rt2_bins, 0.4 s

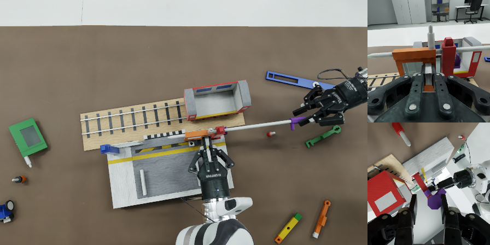R 579 -327 163, -39 82 -42, -83 -12 54, 35. L 511 -61 138, 96 12 -25, 10 -99 -7, 13. Camera 454 15 873, 15 -1 -99, 0 -100 1

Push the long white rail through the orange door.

0 129 127 129 128 128 128 155 128 128 128 128 128 128 254
